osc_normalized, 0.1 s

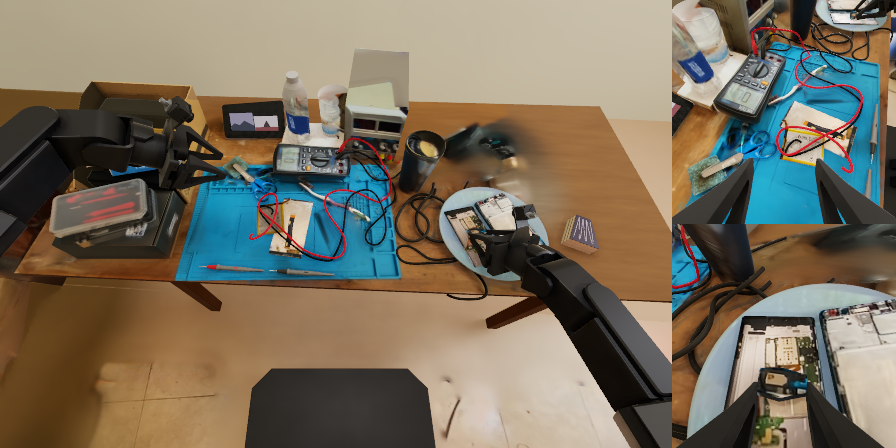R 517 -293 32, 77 29 -57, 29 -95 -9, 37. L 590 242 173, 24 -75 -61, -95 -31 0, 47. Base. Camera 219 28 600, 50 -1 -87, 0 -100 1

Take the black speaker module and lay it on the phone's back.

[0.014, 0.019, -0.007, 0.006, 0.005, 0.013, 0.38, 0.003, 0.002, 0.003, 0.001, 0.001, 0.005, 0.03, 0.000, 0.000, 0.000]
